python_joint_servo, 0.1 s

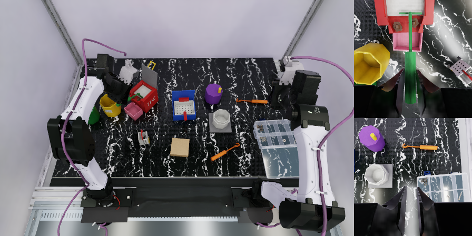R joints -7 62 73 -47 -6 -3, 296 -327 288, 81 0 -58, 1 -100 0, 11. L joints -4 99 89 -56 16 31, 382 252 154, 37 -31 -88, -62 -78 1, 16. Camera -176 11 952, 51 1 -86, 0 -100 -1
right.servo_j([-0.130, 1.074, 1.282, -0.817, -0.111, -0.047])
right.gripper.move(0.011)
left.servo_j([-0.065, 1.734, 1.549, -0.976, 0.286, 0.546])
left.gripper.move(0.016)

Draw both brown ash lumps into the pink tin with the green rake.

right.gripper.move(0.010)
left.servo_j([-0.056, 1.716, 1.538, -0.965, 0.270, 0.516])
left.gripper.move(0.000)
